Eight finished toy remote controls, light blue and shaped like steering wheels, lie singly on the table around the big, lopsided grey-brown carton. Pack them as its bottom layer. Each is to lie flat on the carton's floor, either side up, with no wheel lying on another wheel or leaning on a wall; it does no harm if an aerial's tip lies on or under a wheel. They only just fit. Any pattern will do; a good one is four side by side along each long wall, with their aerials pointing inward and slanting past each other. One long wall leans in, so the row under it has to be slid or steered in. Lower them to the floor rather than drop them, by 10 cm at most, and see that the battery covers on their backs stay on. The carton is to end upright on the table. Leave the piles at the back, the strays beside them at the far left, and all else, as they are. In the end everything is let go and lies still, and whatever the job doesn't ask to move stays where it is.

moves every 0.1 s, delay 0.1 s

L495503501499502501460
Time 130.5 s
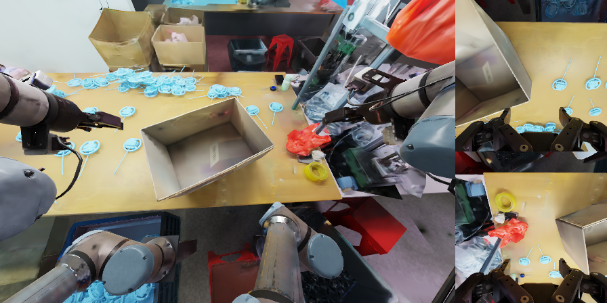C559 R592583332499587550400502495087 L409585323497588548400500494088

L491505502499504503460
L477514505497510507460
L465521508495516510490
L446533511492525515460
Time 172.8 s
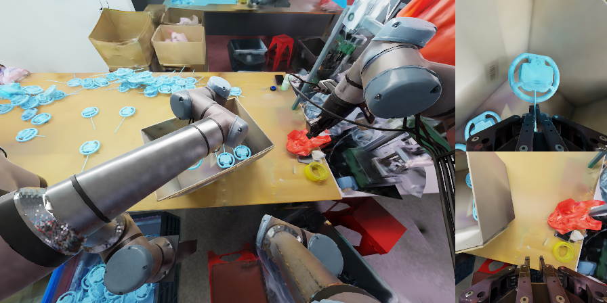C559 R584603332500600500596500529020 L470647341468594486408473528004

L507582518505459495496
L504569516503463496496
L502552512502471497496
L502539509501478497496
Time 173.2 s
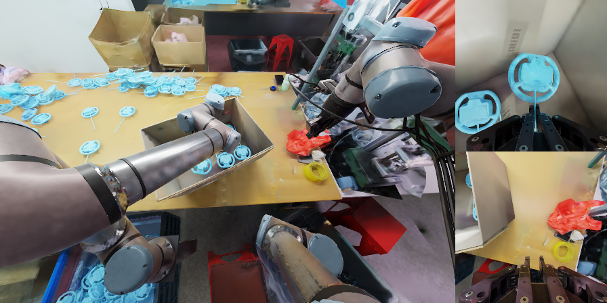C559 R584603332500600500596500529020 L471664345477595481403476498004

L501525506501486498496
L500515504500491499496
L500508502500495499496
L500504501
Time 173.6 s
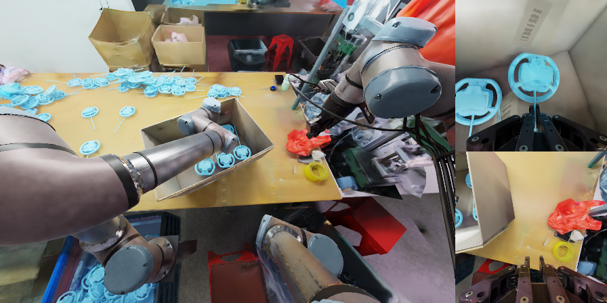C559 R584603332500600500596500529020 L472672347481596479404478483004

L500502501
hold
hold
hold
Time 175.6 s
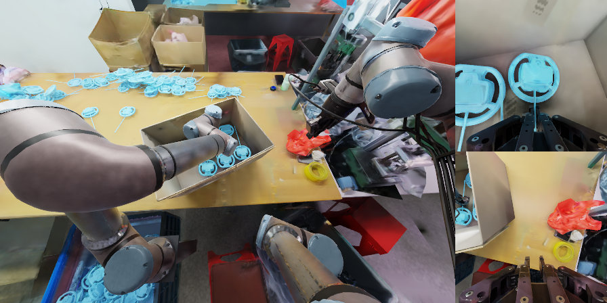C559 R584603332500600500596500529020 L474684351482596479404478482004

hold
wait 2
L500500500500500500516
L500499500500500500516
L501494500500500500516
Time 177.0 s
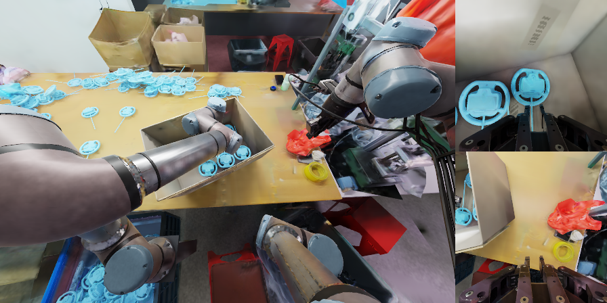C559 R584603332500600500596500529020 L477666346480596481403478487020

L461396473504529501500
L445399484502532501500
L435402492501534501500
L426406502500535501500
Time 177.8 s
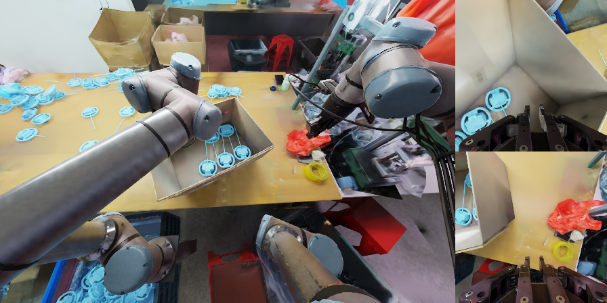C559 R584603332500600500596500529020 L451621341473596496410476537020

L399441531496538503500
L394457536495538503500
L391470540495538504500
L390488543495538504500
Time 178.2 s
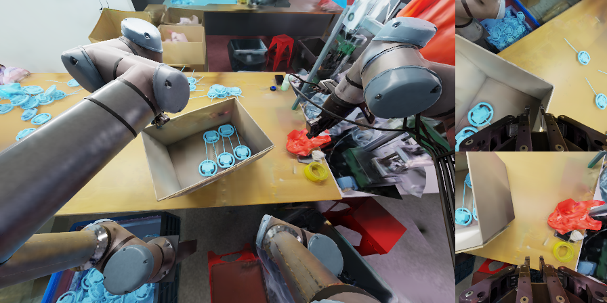C559 R584603332500600500596500529020 L427607348471596502427476564020

L390503545495538505500
L391516546495537506500
L392526546494536506500
L393535546494535507500
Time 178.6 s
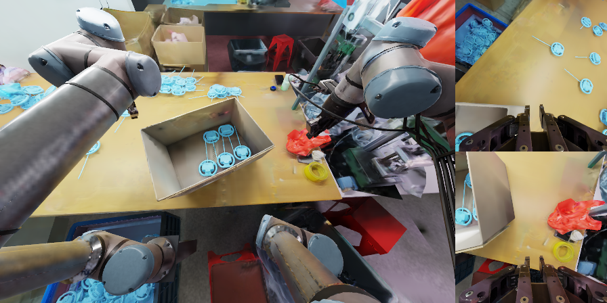C559 R584603332500600500596500529020 L401607359469595508451477584020

L394540546494534507500
L396544545494534507500
L396547545494534507500
L397549544494533508500
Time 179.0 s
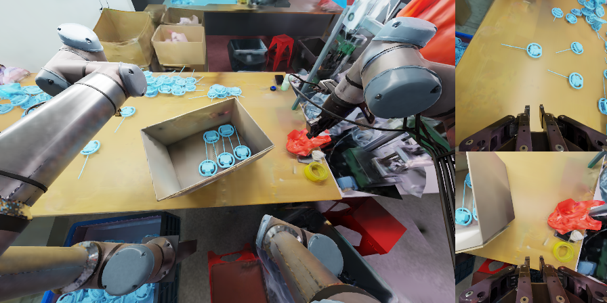C559 R584603332500600500596500529020 L376616370467593512479480596020

L398551545493533508500
L399551545494532509500
L400552545493532509500
L400553545493532509500
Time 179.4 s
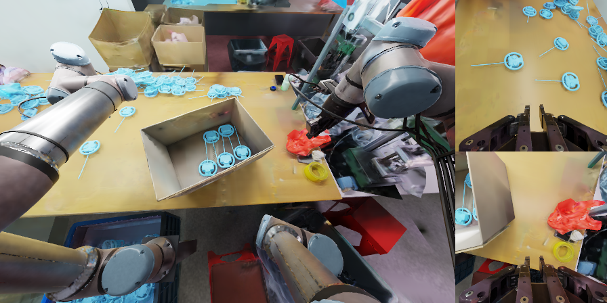C559 R584603332500600500596500529020 L352628381465592516507485599020

L400553545493532510500
L400554545493532510500
L400554545493531510500
L401555545493531511500
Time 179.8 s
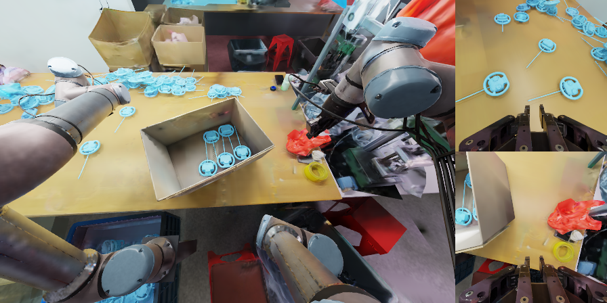C559 R584603332500600500596500529020 L329641392463590521534492594020

L401556545493531511500
L402557544493530511500
L403558544493530512500
L409556541493528511500
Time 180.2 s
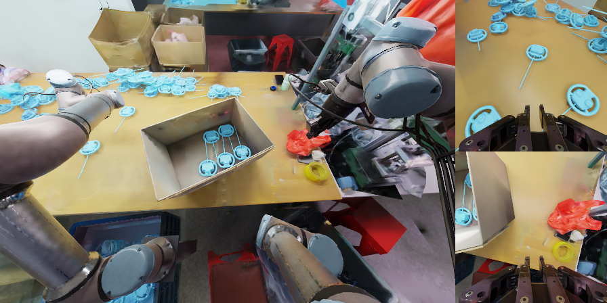C559 R584603332500600500596500529020 L303656404461588526559503580020

L415554538493526511500
L427547532494522509500
L437541527495519508500
L452531520496514506500
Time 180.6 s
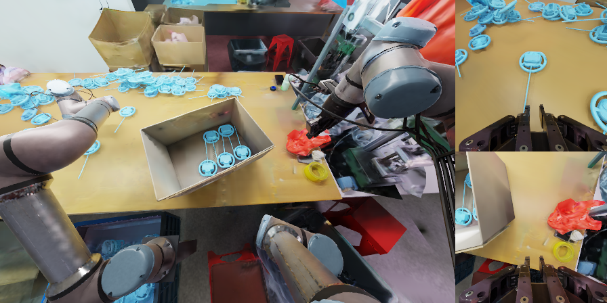C559 R584603332500600500596500529020 L285668412459587529573512567020

L463524515498511505500
L476515510499507503500
L485509506499504502500
L491504503
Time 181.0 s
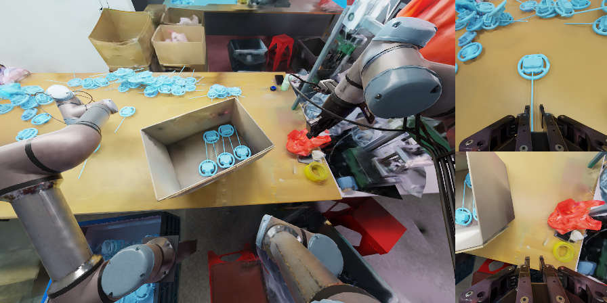C559 R584603332500600500596500529020 L276675416458586531579517559020

L495501501
L497500500
L498499499
L498499499
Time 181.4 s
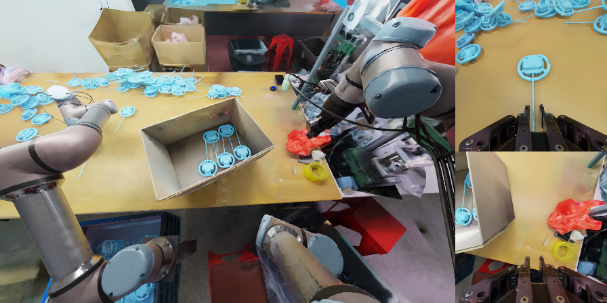C559 R584603332500600500596500529020 L275675417458585531579518558020

hold
hold
hold
hold
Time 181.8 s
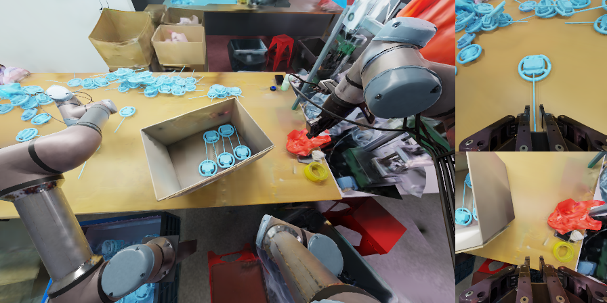C559 R584603332500600500596500529020 L274675417458585531579518558020

L499503502500500500510
L497507503500500500510
L493514505501500500510
L490519507501500500510
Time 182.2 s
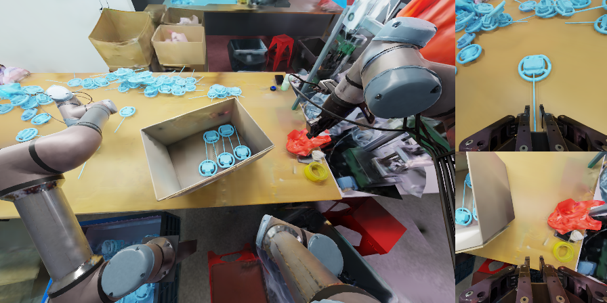C559 R584603332500600500596500529020 L274676417458585531579518558023

L488523509
L488524510
L489522509
L491519508
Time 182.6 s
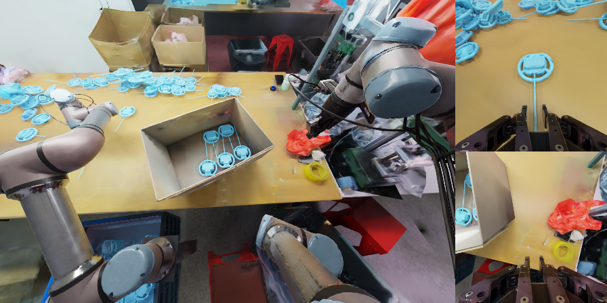C559 R584603332500600500596500529020 L271681419458585531579517559030

L494514505
L496510504
L498506502
L499503501
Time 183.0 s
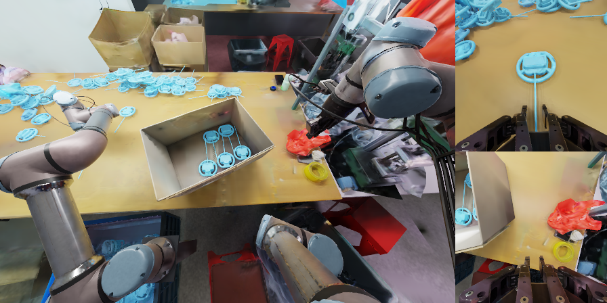C559 R584603332500600500596500529020 L269684420458585532579517559030

L500502501
hold
hold
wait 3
L500500500500500500470
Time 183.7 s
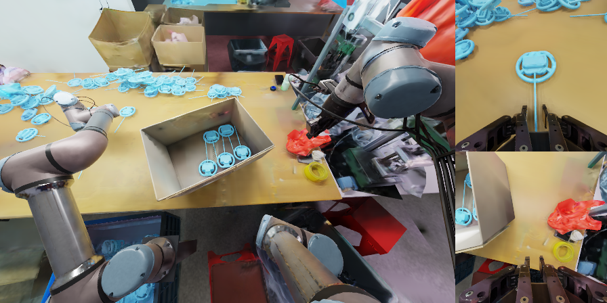C559 R584603332500600500596500529020 L269685420458585532579517559030

L500500500500500500470
L500500500500499500470
hold
L499493500500499500482
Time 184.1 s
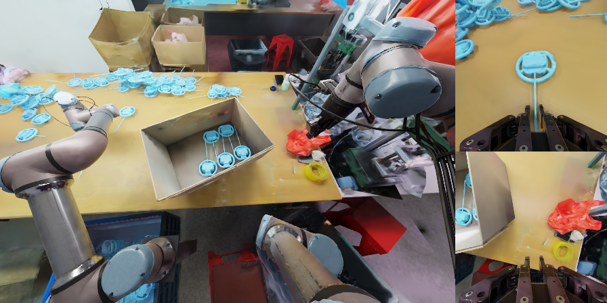C559 R584603332500600500596500529020 L269685420458585532579517559004

L499486501
L501470500
L503455498
L515433490500502500496
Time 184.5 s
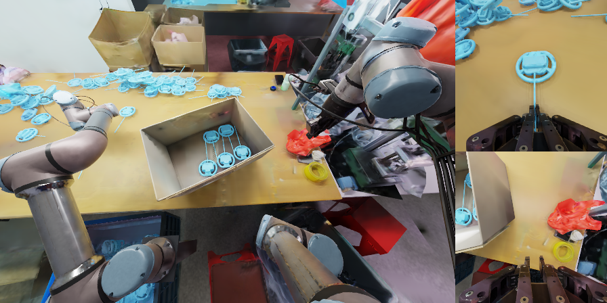C559 R584603332500600500596500529020 L269683420458585531579517559004

L527419481
L544415468499504500496
L558414458499506500496
L570420449499507501496
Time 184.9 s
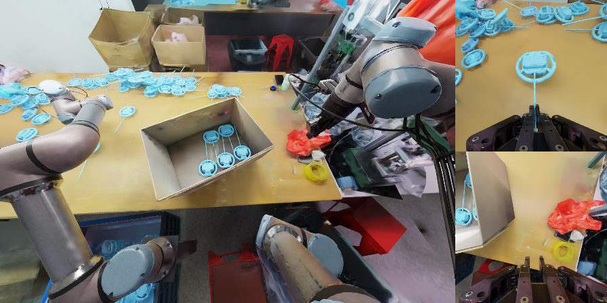C559 R584603332500600500596500529020 L276663415459586531580517557004

L579426443499508501496
L585434438500508501496
L589439435500508501496
L591444433500508501496
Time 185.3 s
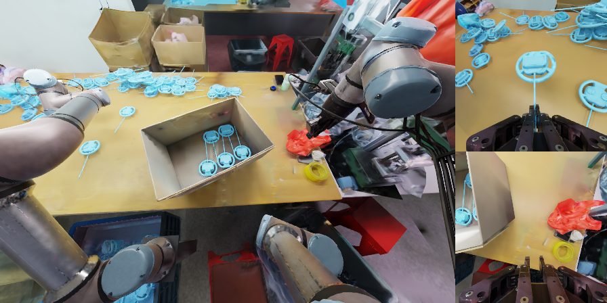C559 R584603332500600500596500529020 L292648404460586533583518553004

L592448432499508501496
L593451431499508501496
L594454430499509501496
L594456430499509500496
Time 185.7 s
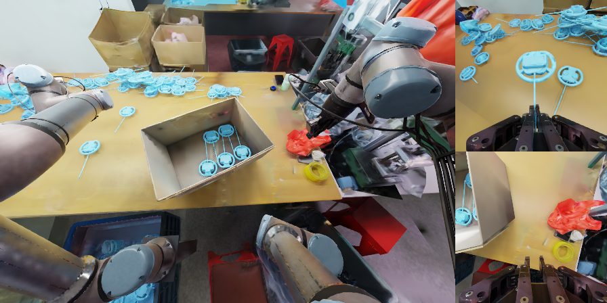C559 R584603332500600500596500529020 L314635388462586535586519547004

L595457429500509500496
L595459429499509500496
L595460429500509501496
L595461428499509501496
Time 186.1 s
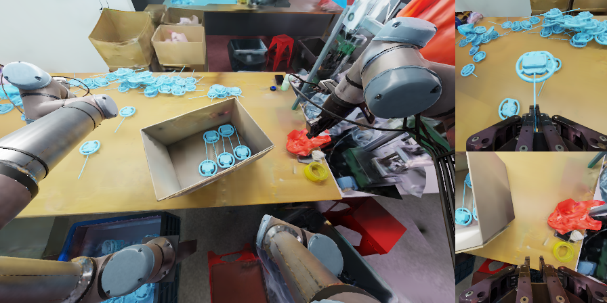C559 R584603332500600500596500529020 L337624372465586537589520540004

L595462428499509501496
L595463428499509501496
L596464429499509501496
L596466429499510501496
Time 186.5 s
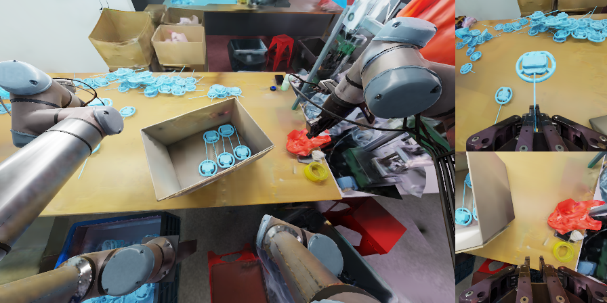C559 R584603332500600500596500529020 L361615356467586539592521533004

L596467429499510501496
L596468429499510501496
L596470429499510501496
L596473430498510501496
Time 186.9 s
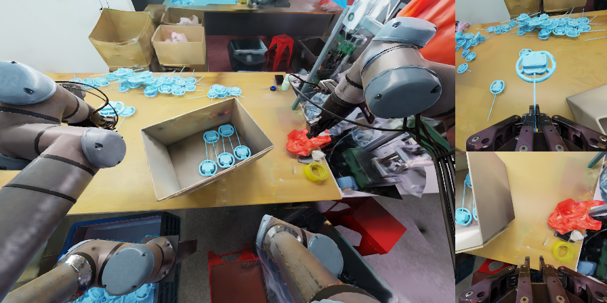C559 R584603332500600500596500529020 L385606340469586541594522526004

L596476431498511502496
L595481434497511502496
L594484437496511502496
L593492443495511501496
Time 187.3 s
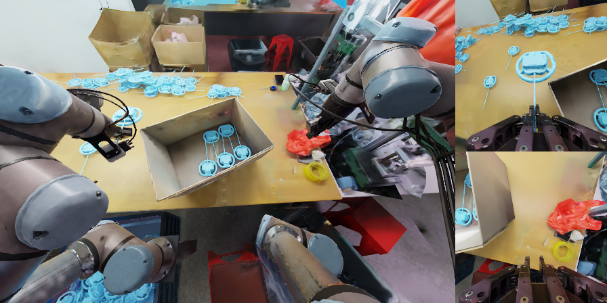C559 R584603332500600500596500529020 L409600324472587541596523517004

L592499447494510500496
L587514460492509499496
L582527472491507498496
L572545493489503496496
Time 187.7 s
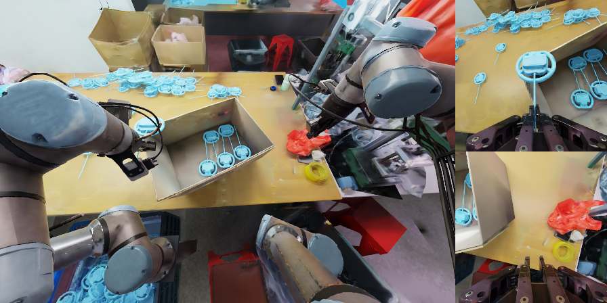C559 R584603332500600500596500529020 L434601311476589538597523506004

L565561511487500495496
L554576531486496494496
L545587546486493493496
L535593558487491493496
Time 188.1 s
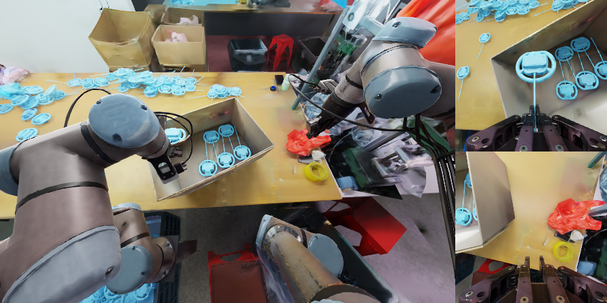C559 R584603332500600500596500529020 L450615314479594528598520505004

L527597566488489493496
L520594567490488494496
L516590566491488495496
L511578559493489496496
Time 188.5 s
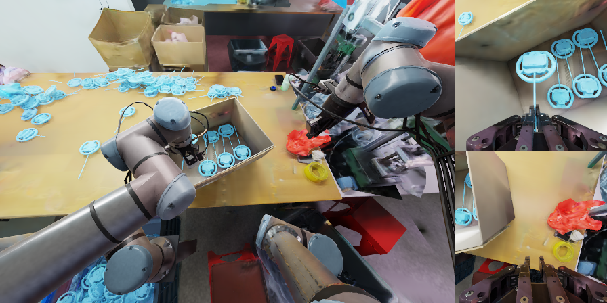C559 R584603332500600500596500529020 L456635328482597518598516511004

L508568551494490497496
L506551540496492497496
L505538531497494498496
L503525520498496499496
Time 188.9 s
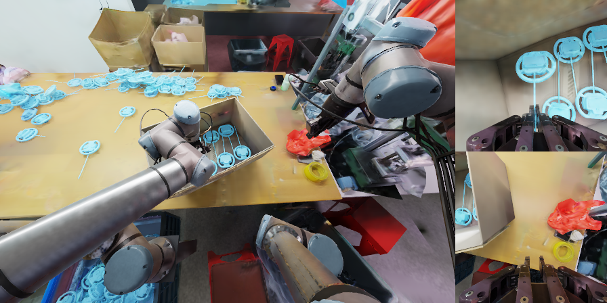C559 R584603332500600500596500529020 L459652340483598512597514519004

L502514512
L501507507
L500503504
L500501502
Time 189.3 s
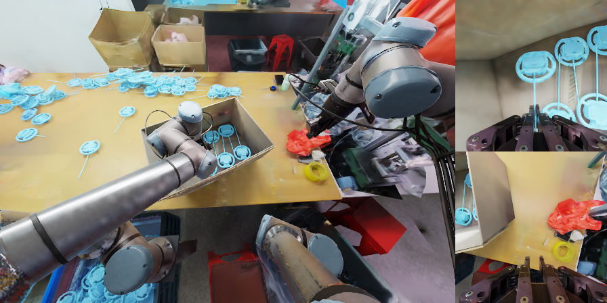C559 R584603332500600500596500529020 L459656344484598510597514521004

hold
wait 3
L499503504
L498505508499501502496
L498513514499501503496
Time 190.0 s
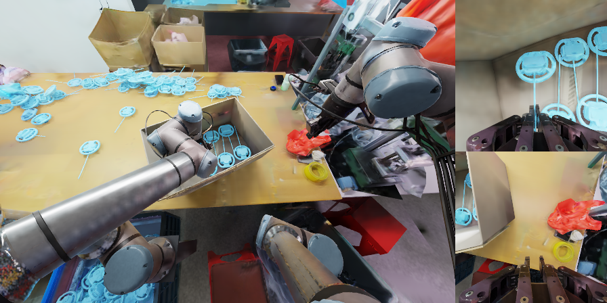C559 R584603332500600500596500529020 L459657345484598510597514521004

L498520519499501504496
L499527520499501503496
L501531520
L501529517
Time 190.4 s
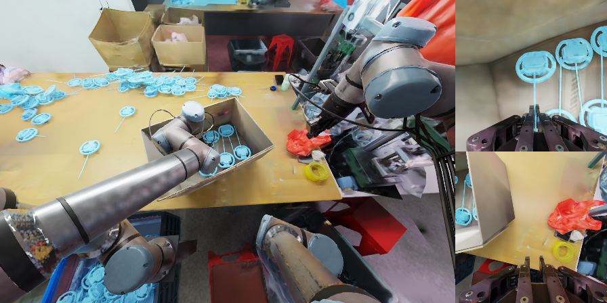C559 R584603332500600500596500529020 L459661348481598509597516520004

L502526514
L501519509
L501514506
L500508503
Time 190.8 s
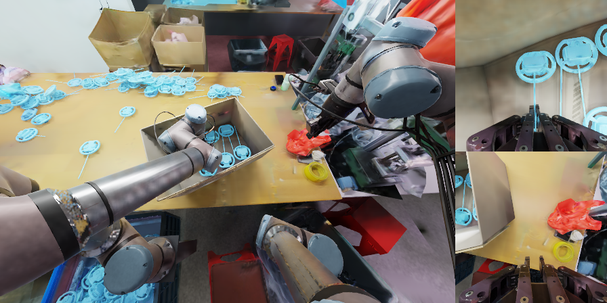C559 R584603332500600500596500529020 L459667352481598509597517520004

L500505502
L500503501
hold
hold
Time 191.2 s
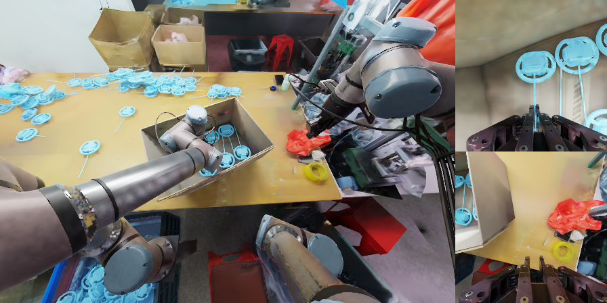C559 R584603332500600500596500529020 L459668353481598509597517520004

hold
hold
L500500499500500501516
L500499499500500501516
L502494497500500501516
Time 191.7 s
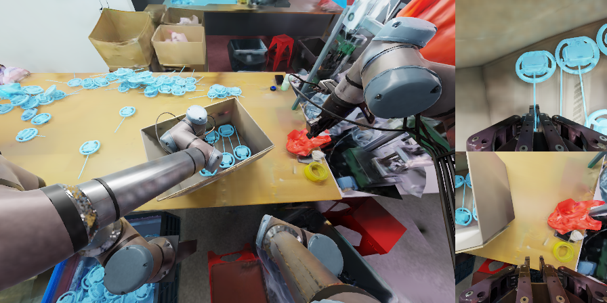C559 R584603332500600500596500529020 L459669353481598509596517520004

L504489495500500500516
L506475490500500500509
L508463487
L506442483
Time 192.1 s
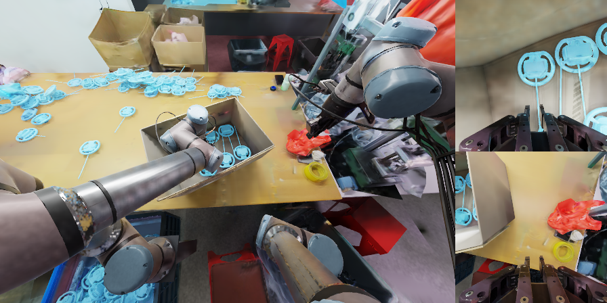C559 R584603332500600500596500529020 L460665351480598509596518520020

L503424480
L493407482501500498500
L483396484
L470392491501501497500
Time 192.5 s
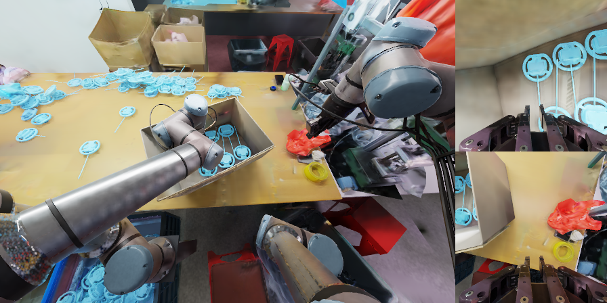C559 R584603332500600500596500529020 L460647347480598509596518520020

L459390496501501496500
L446395505501502496500
L437400512502502496500
L426416523502503496500
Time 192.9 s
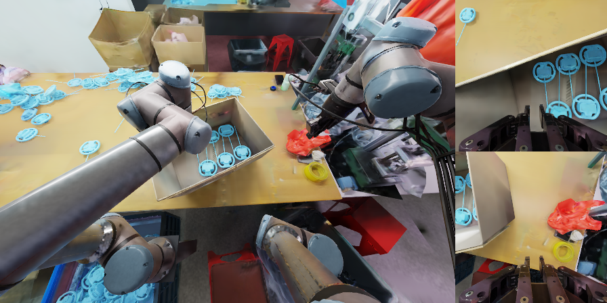C559 R584603332500600500596500529020 L452625347483598510597515519020

L419430531502503496500
L411454541501504496500
L406475549501504496500
L403499554501505496500
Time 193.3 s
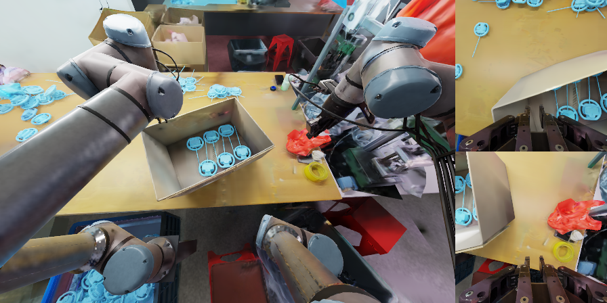C559 R584603332500600500596500529020 L433607354486598511598512517020

L402516558501505496500
L403531559501505496500
L405541559501505496500
L406549559501505497500
